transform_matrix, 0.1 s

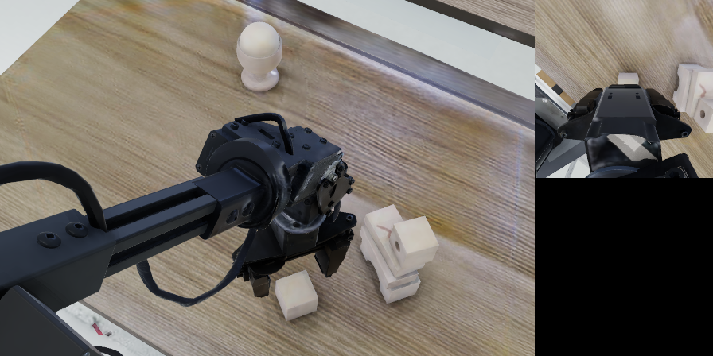R 208 -23 74, -3 1 -100, 78 -62 -3, 49. Camera -12 -130 602, 46 27 -85, 51 -86 0
matrix: 0.622 0.783 -0.030 0.208 0.783 -0.622 0.006 -0.023 -0.014 -0.028 -1.000 0.074; gripper: 0.049

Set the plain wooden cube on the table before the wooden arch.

matrix: 0.631 0.776 -0.010 0.210 0.776 -0.631 -0.007 -0.025 -0.011 -0.003 -1.000 0.082; gripper: 0.050
